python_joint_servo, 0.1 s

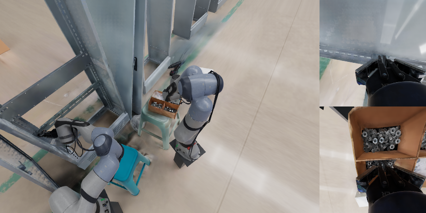R joints 6 -4 -30 -161 -6 159 39, 346 -533 52, 1 -1 -100, 84 53 0, 11. L joints 106 -84 -106 -122 38 165 -52, 656 511 123, 50 86 -11, -5 16 99, 14. Camera -227 20 1208, 44 -31 -84, -58 -82 0
right.servo_j([0.098, -0.065, -0.529, -2.809, -0.106, 2.771, 0.678])
right.gripper.move(0.011)
left.servo_j([1.858, -1.467, -1.857, -2.123, 0.669, 2.875, -0.906])
left.gripper.move(0.014)

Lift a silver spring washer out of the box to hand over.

right.servo_j([0.097, -0.059, -0.530, -2.814, -0.109, 2.771, 0.679])
right.gripper.move(0.000)
left.servo_j([1.863, -1.469, -1.857, -2.118, 0.669, 2.874, -0.907])
left.gripper.move(0.000)
